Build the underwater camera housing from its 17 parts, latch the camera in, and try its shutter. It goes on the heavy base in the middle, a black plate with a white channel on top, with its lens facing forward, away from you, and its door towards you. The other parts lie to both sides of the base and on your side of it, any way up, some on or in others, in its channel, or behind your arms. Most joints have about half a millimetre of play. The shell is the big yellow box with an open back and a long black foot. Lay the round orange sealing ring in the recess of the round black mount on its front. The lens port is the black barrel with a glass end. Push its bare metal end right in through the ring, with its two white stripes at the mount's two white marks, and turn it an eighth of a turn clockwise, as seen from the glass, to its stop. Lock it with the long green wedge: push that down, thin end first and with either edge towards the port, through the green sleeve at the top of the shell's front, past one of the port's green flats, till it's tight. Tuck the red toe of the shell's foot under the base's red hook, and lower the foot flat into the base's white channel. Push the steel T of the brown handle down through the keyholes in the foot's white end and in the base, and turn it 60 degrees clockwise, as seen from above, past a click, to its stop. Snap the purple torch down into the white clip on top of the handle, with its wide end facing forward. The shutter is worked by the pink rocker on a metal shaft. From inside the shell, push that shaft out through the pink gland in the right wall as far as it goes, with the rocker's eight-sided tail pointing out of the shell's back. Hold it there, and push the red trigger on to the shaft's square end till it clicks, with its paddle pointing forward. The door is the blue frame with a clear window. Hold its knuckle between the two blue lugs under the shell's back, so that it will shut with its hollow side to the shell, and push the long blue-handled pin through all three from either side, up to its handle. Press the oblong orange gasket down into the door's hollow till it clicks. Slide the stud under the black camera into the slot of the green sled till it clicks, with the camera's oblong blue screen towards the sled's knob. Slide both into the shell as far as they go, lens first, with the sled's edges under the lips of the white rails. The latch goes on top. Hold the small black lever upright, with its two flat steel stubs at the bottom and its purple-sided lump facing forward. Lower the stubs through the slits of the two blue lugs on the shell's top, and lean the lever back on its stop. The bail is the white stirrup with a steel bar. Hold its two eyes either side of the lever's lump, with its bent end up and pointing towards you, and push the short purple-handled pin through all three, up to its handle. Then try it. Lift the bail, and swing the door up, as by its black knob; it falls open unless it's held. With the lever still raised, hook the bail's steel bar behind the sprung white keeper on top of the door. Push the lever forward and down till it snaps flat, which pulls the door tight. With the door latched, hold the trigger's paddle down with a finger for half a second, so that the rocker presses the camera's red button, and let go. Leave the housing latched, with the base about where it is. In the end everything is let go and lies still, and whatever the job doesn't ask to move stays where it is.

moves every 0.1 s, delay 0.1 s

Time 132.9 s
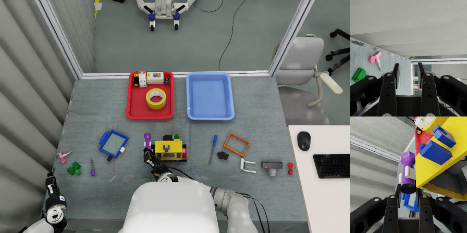C560 R470788369451525584549587502028e554754300 L370783339458525587499596472031e372724249

R500504498
R500504498
R501504498
R501504498
R501503499
R501503499
R501503499
R501503499499500499514
R501503499499500499509
R501503499499500499507
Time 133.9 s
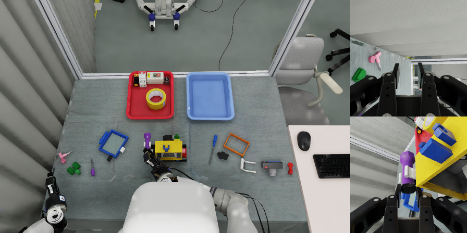C560 R470789369451526583549587502033e554754300 L370783339458525587499596472031e372724249

hold
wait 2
R503498496
R505496492
R508496486
